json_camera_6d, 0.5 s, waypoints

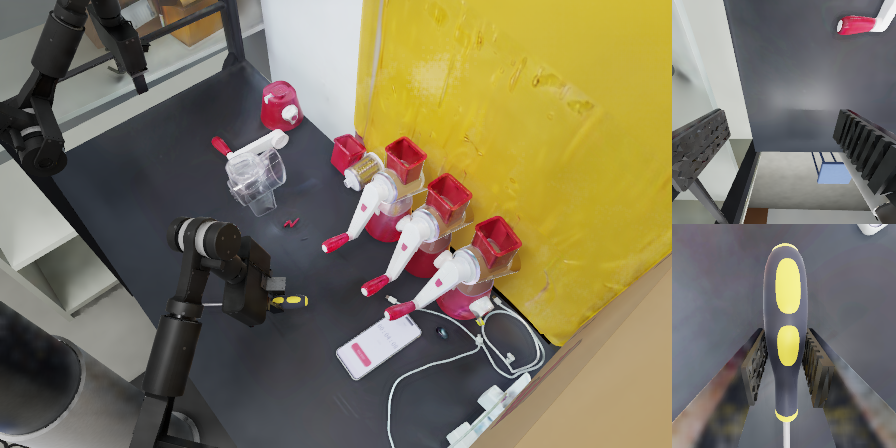R -119 154 969, 40 49 77, 0 85 -53, 26. L -450 -325 1077, -6 55 83, 64 67 -39, 80. Camera 947, 1 -53 -85
{"right": {"position": [-0.119, 0.154, 0.969], "rotation": [0.915, -0.212, -0.344, -0.003, 0.848, -0.531], "gripper": 0.026}, "left": {"position": [-0.450, -0.325, 1.077], "rotation": [0.769, -0.507, 0.389, 0.637, 0.666, -0.390], "gripper": 0.080}}

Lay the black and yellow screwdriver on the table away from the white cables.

{"right": {"position": [-0.143, 0.163, 0.976], "rotation": [0.909, -0.135, -0.394, -0.103, 0.844, -0.527], "gripper": 0.000}, "left": {"position": [-0.451, -0.325, 1.077], "rotation": [0.769, -0.507, 0.390, 0.637, 0.666, -0.389], "gripper": 0.080}}
